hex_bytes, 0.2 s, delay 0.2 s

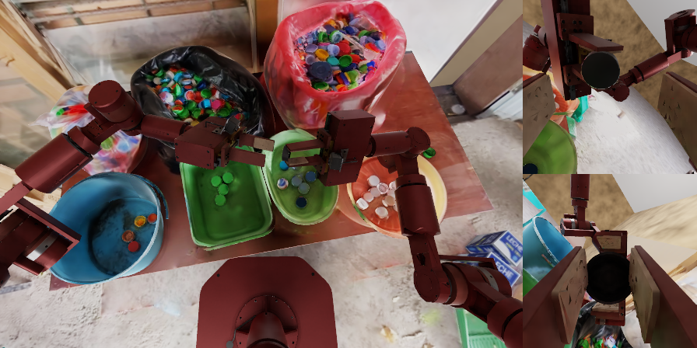R 55 416 198, -95 -21 -22, 5 -81 58, 23. L -2 421 208, 96 -7 -28, -26 -61 -75, 59. Base. Head 0 68. Camera 669, -1 93 36, 100 1 0

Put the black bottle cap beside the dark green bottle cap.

78279359D8FE6E1966E257F38056B582472075E015801800803800800
